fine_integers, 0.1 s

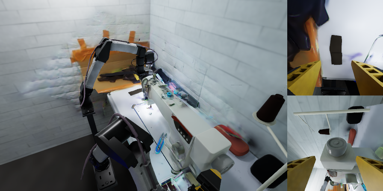R 312 -540 169, 98 21 4, 4 2 -100, 93. L 413 245 92, -1 0 -100, 7 -100 0, 71. Camera 19 -639 680, 35 72 -60, 90 -43 0
31227,-53953,16870,-12633,10306,-10529,9335,41331,24464,9199,31376,1139,-169,7064

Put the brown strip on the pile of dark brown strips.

31228,-53949,16889,-12644,10291,-10520,9400,41183,24442,6256,31364,1309,-346,7134
